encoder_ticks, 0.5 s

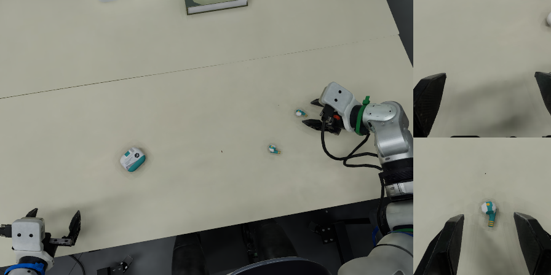R joints -29 -52 8 21 15 23 62, 334 -233 39, 45 54 -71, 76 -65 -1, 44. L joints 21 47 37 -6 -28 27 -46, 228 355 68, 80 -18 -58, -27 -96 -7, 81. Camera 132 39 763, 26 -3 -96, -21 -98 -2
1723,1454,2136,2292,2215,2312,2755,44,2286,2582,2467,1979,1733,2354,1525,81

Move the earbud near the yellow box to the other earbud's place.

1680,1519,2172,2402,2175,2241,2730,44,2286,2582,2467,1979,1733,2354,1525,81
